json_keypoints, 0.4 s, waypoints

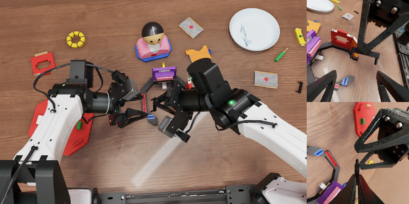R 263 39 174, 22 78 -59, 23 55 80, 5. L 261 86 156, 3 -88 -46, -95 -17 27, 60. Camera 30 52 850, 33 0 -94, -6 -100 -2
{"right": {"points": [237.1, -54.4, 245.5, 260.0, 31.8, 164.2, 265.7, 45.5, 184.2]}, "left": {"points": [257.3, 191.8, 211.8, 223.2, 78.7, 166.7, 298.9, 92.5, 145.5]}}

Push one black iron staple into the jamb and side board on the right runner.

{"right": {"points": [245.3, -64.8, 272.4, 275.6, 3.3, 177.7, 281.1, 16.8, 191.4]}, "left": {"points": [258.6, 146.7, 152.1, 215.6, 32.3, 119.1, 282.4, 47.4, 77.4]}}
